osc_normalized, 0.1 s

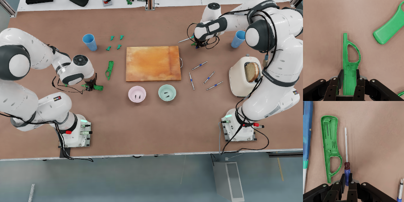R 569 -345 31, -1 -1 -100, -85 -53 1, 12. L 273 427 20, 5 15 -99, 96 -29 0, 31. Camera -230 25 1098, 33 0 -94, -4 -100 -1

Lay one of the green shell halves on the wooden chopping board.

[0.000, 0.000, 0.000, 0.000, 0.000, 0.000, 1.00, 0.001, 0.001, 0.013, 0.000, 0.000, 0.000, 0.99]
